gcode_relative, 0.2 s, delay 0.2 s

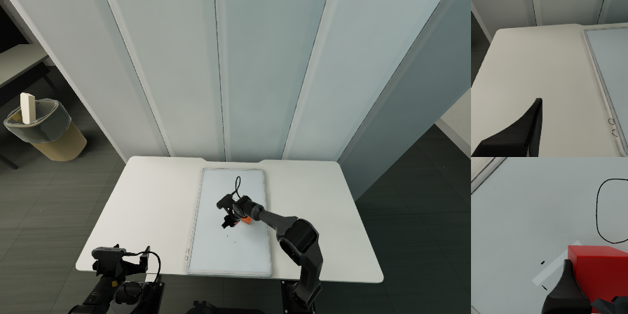R 299 -43 104, 17 17 -97, 70 -72 0, 50. L 113 304 289, 84 1 -55, -4 -100 -8, 100. Camera -74 -52 1000, 65 0 -76, -1 -100 0

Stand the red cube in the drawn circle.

T1 G91 G1 X28.9 Y1.2 Z-2.6 A0.0 B0.0 C0.0 S44.7
